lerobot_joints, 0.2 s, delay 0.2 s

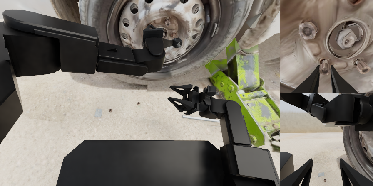R joints -5 11 -8 -82 4 84 -29, 455 -97 356, 25 93 26, 97 -26 0, 49. L joints 71 -10 -109 80 -14 23 -79, 689 -16 458, 100 6 -3, -3 0 -100, 19. Torso joints 328. Base. Camera 220 25 761, 50 0 -87, 0 -100 0
{"right_j1.pos": -4.6, "right_j2.pos": 10.8, "right_j3.pos": -8.0, "right_j4.pos": -82.3, "right_j5.pos": 3.9, "right_j6.pos": 84.1, "right_j7.pos": -29.0, "right_grip.pos": 49, "left_j1.pos": 70.9, "left_j2.pos": -9.8, "left_j3.pos": -108.7, "left_j4.pos": 79.6, "left_j5.pos": -14.2, "left_j6.pos": 23.3, "left_j7.pos": -78.9, "left_grip.pos": 19, "t1.pos": 327.8, "forward.pos": 0.0, "left.pos": 0.0, "turn_left.pos": 0.0}

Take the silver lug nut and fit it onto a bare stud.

{"right_j1.pos": -4.6, "right_j2.pos": 10.8, "right_j3.pos": -8.0, "right_j4.pos": -82.3, "right_j5.pos": 3.9, "right_j6.pos": 84.1, "right_j7.pos": -29.0, "right_grip.pos": 50, "left_j1.pos": 70.8, "left_j2.pos": -10.2, "left_j3.pos": -108.1, "left_j4.pos": 80.8, "left_j5.pos": -14.7, "left_j6.pos": 23.7, "left_j7.pos": -79.3, "left_grip.pos": 15, "t1.pos": 327.8, "forward.pos": 0.1, "left.pos": 0.0, "turn_left.pos": -0.1}
